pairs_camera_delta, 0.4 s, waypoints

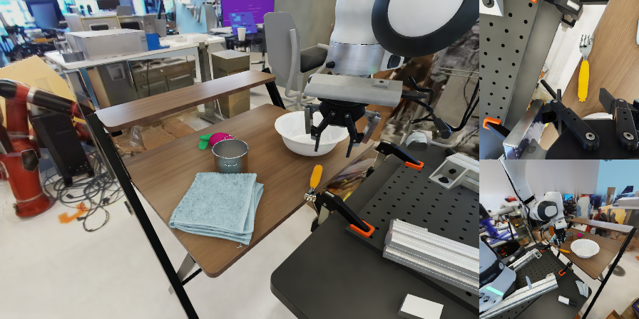R 203 -21 515, 3 83 56, -91 -21 36, 62. Camera 383, -3 -82 -57

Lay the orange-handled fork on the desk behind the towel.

position x=-7 y=+12 z=+13 rotation rx=+0.8 ry=+2.6 rz=+1.5 grip=+1
